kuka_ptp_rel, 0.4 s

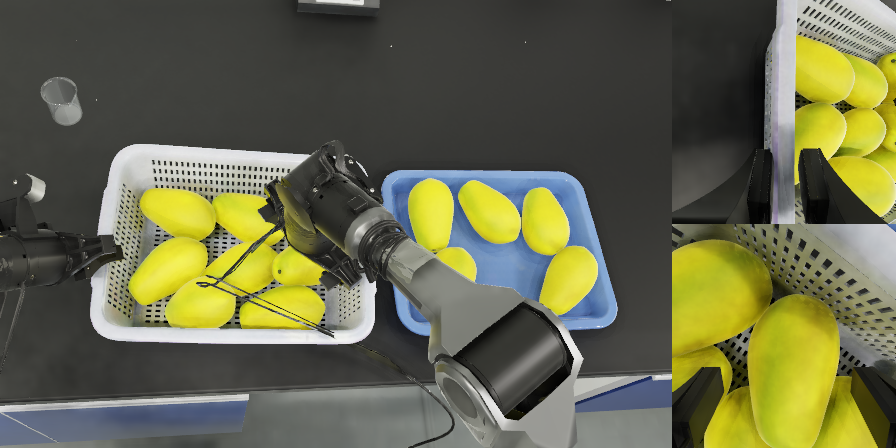R joints 34 111 -79 -6 64 90, 317 -106 86, 9 -11 -99, -80 -60 -1, 73. L joints -6 87 -40 -59 35 34, 302 150 105, 39 -54 -75, -3 -82 57, 15. Camera -3 -1 859, 42 -17 -89, -6 -99 16

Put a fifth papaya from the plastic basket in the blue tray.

R: PTP_REL {A1 0.04, A2 1.89, A3 2.68, A4 -0.38, A5 -3.82, A6 0.75}
R: GRIP(71.9)
L: GRIP(0.0)
